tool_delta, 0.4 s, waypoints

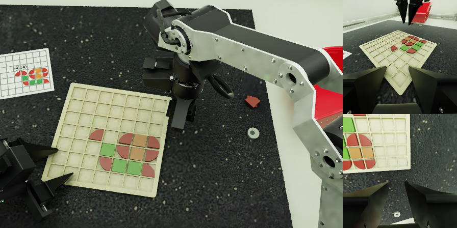R 87 642 336, 5 100 4, 21 -5 98, 35. L -142 676 223, 64 58 51, 59 5 -80, 53. Camera 691, 9 89 44, 100 -10 0

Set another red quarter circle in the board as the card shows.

R367575515504503511501 L472508497499488495499
